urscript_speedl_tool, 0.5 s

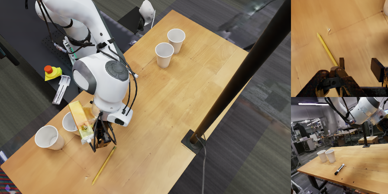R -199 770 201, -34 87 -34, -48 15 86, 45. Camera 893, -1 90 44, 100 2 0

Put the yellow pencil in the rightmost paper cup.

speedl(in_tool([-0.080, -0.033, 0.044, 0.23, 0.17, -0.60]), a=5)
rq_move(116)
